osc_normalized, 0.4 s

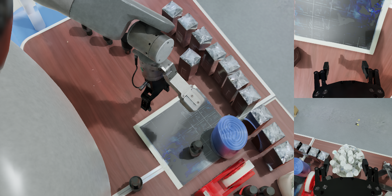R 467 -327 315, 79 23 -57, 27 -96 -2, 69. L 339 104 101, 3 -11 -99, -96 -29 0, 69. Camera 125 -184 974, 20 32 -93, 85 -53 0

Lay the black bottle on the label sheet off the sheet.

[0.000, 0.000, 0.000, 0.000, 0.000, 0.000, -1.00, -0.032, -0.264, -0.041, -0.264, -0.105, 0.057, -1.00]
